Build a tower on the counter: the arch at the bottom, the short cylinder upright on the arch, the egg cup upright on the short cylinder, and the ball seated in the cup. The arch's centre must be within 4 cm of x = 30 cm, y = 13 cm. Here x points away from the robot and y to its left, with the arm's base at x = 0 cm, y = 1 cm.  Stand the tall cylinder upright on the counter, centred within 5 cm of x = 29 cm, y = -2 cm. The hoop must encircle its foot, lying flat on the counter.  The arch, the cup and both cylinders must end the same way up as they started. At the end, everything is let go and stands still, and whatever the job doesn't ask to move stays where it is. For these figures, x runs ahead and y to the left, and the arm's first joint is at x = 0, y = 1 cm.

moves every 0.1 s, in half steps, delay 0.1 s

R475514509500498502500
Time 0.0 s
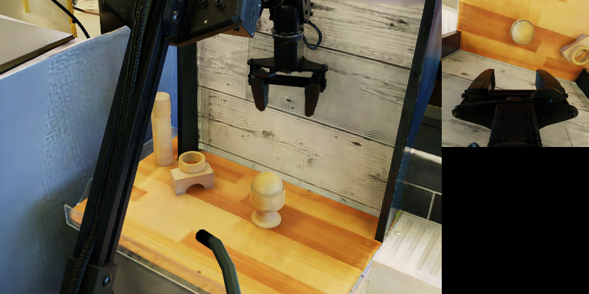C533 R523588408506600501405505532056

R449530515498494504500
R449530515496494504500
R436534519496490504500
R430538521496490504500
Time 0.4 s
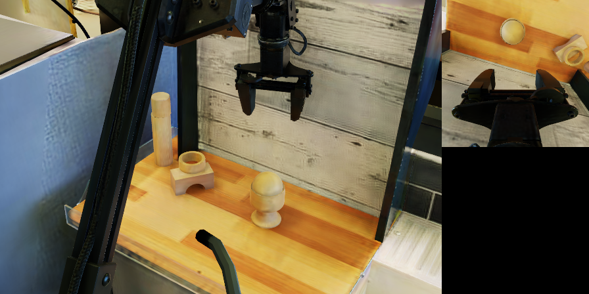C533 R518592411505600502405504531056

R426536522496490504500
R422538526496488502500
R422536528498488502500
R422536528500488502500
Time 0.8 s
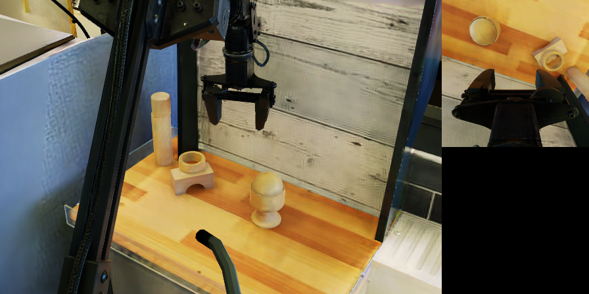C533 R506598415503600500404503526056

R430538525500488504500
R442536520498490504500
R453534515498492502500
R463528512498494500500
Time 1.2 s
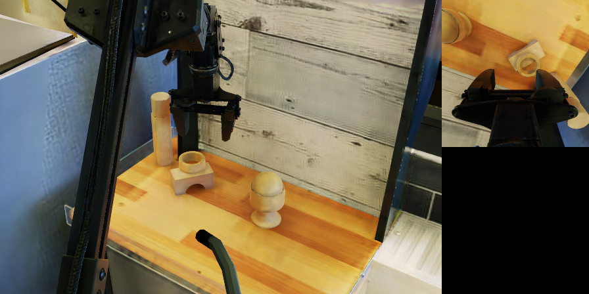C533 R495605419501600500402501521056

R475526507
R482526502
R490524499498498502500
R489520495
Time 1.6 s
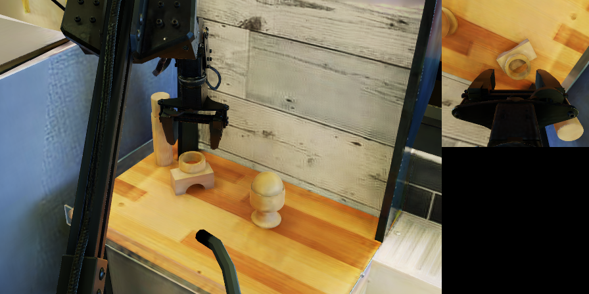C533 R492610421501600500402501519056

R491520495
R492518497
R489520495496498500500
R489520495
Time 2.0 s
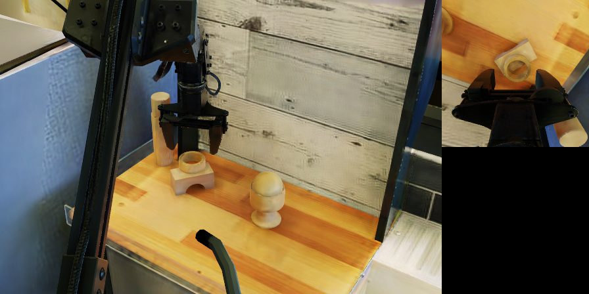C533 R492612421500600501402500519056

R491516495
R492508497
R492504497
R494504497
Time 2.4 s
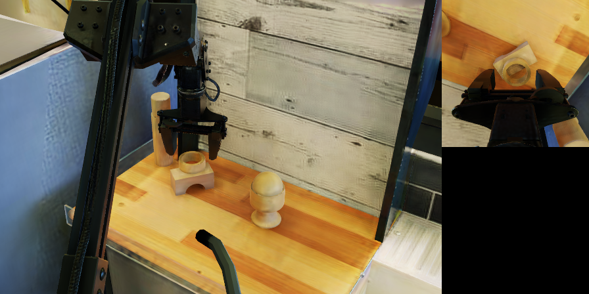C533 R491614420500600500402500519056

R494504497
R494504497
R494502499
R496502498
hold
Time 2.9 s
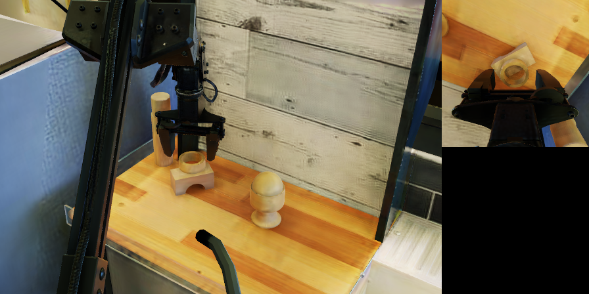C533 R490614420500600499402500518056

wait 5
R503506506502498498500
R507514511504498496500
R507522505
R502526498498498498500
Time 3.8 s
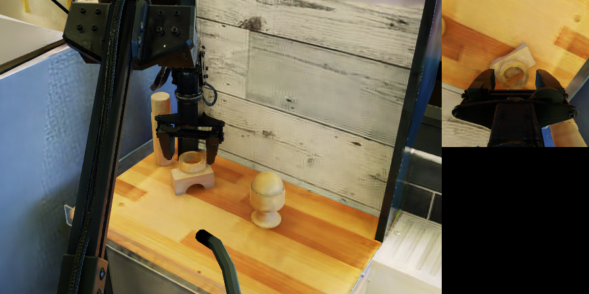C533 R490616420500600500402500518056

R502514498498498498473
R502506500498498500473
R502500502500498500484
R502500500500500498490
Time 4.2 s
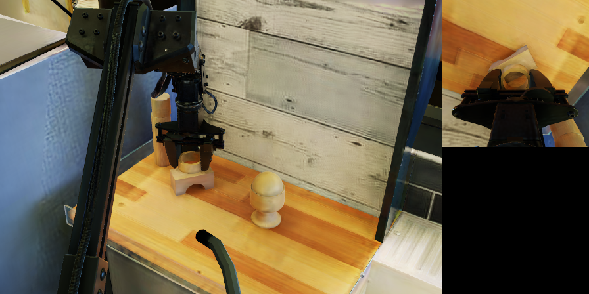C533 R490619420500600499402500518039

R502500500500500498491
R502500502500498498491
R502482502
R502464502
R500446504
R500438504
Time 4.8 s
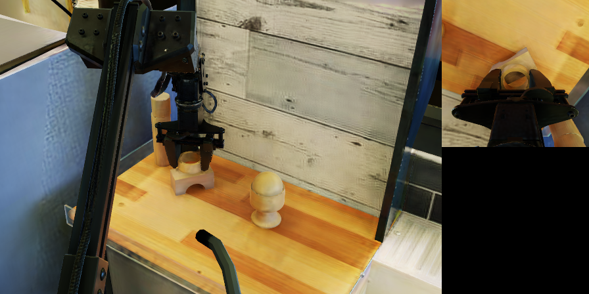C533 R490618419500600496402501518039

R503448508
R503470508506500499490
R502486504
R500490502
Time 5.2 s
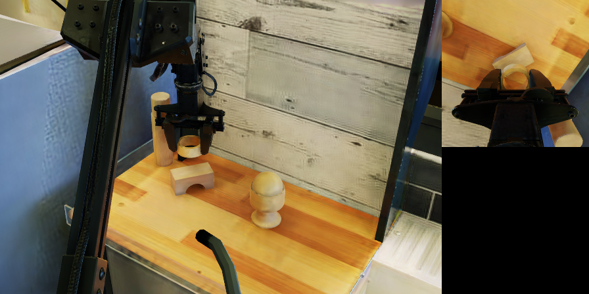C533 R490611420500600497402501518039

R502490502
R502490502
R500490502
R500494500
hold
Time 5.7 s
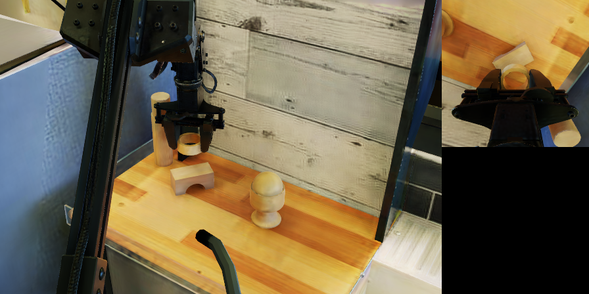C533 R490610420500600498402501518039

hold
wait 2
R513492491500504500490
R524484481502508500490
R536478464502504500490
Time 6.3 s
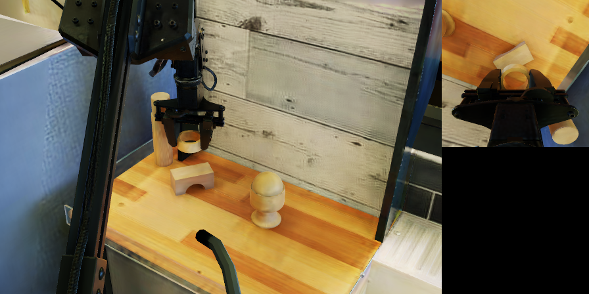C533 R490609420501600498402501518039

R545476447502500500490
R543480453
R543482453
R545488447
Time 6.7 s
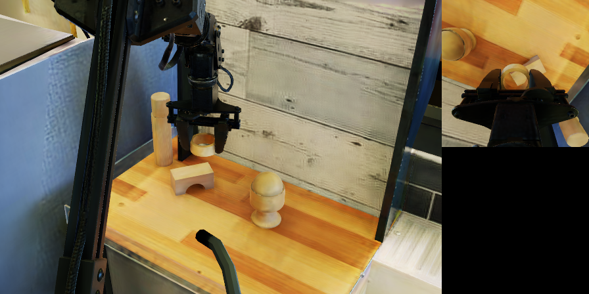C533 R496605411501600498402501518039

R544490441
R548488439502506500490
R548490435502508502490
R542492441502508504490
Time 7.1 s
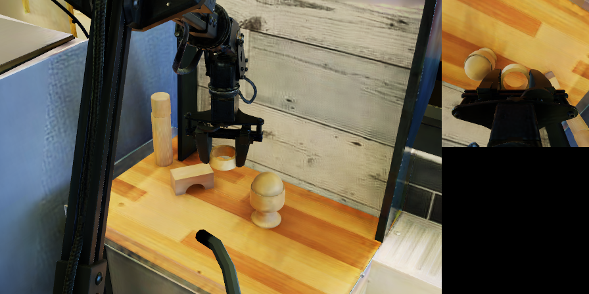C533 R503604400501600498402501518039

R544494443502508502490
R546498439502508500490
R546500439502506500490
R548506439502506500490
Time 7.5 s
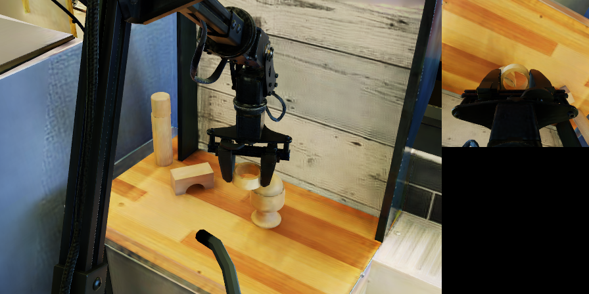C533 R511603388500600499402501520039

R548516437502508500490
R542518439500508502490
R538530444498508502490
R535542448498508502490
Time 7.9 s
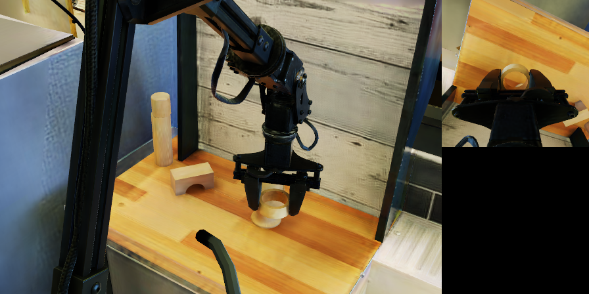C533 R518606378500600499402501521039

R526538457498506502490
R519546466498506502490
R515556470498506502490
R511554473496506504490
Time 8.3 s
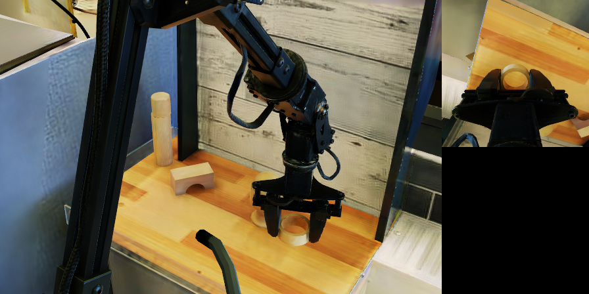C533 R523611372502600501403502523039

R506548479496504504490
R503542488
R499538488
R497534490
